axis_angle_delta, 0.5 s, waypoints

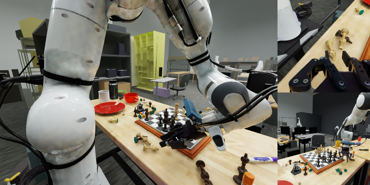R 303 -72 59, -45 70 -55, 84 54 0, 38. Camera -39 -310 370, 64 73 -25, 75 -66 0

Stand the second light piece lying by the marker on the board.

position: -1.5 2.3 -2.9; rotation: -0.45 -0.59 0.67 0.8
